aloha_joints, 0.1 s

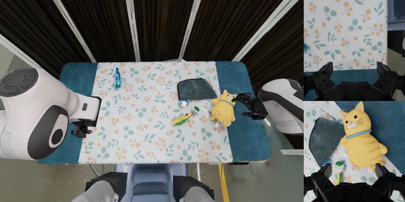R joints 22 -1 -50 -139 32 137 -53, 463 -434 184, 23 30 -93, -64 -67 -37, 85. L joints -1 -41 0 -154 0 114 46, 334 243 306, 1 0 -100, -100 3 -1, 85. Camera 217 -5 854, 36 2 -93, 5 -100 0
[-0.013, -0.710, -0.007, -2.682, -0.004, 1.983, 0.796, 1.00, 0.381, -0.022, -0.872, -2.418, 0.551, 2.396, -0.932, 1.00]

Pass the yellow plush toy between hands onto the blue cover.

[-0.013, -0.710, -0.007, -2.682, -0.004, 1.983, 0.796, 1.00, 0.344, 0.183, -0.882, -2.297, 0.789, 2.292, -1.208, 1.00]
